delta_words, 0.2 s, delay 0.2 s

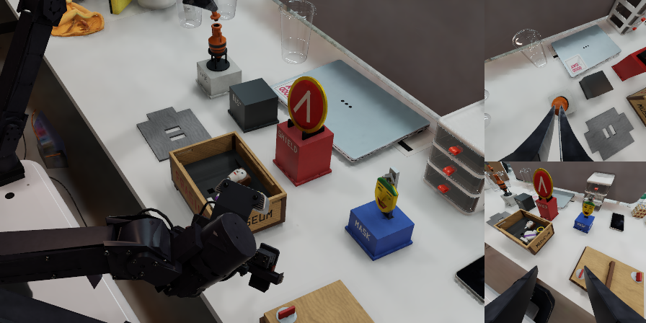R 10 691 606, 44 53 73, 85 1 -52, 68. L -69 671 1306, 66 75 6, 9 0 -100, 9. Camera 890, 0 66 75, 100 0 0

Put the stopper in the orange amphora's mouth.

R right 0 open 1 L right 3 down 2 away 3 tipaway 0 close 9
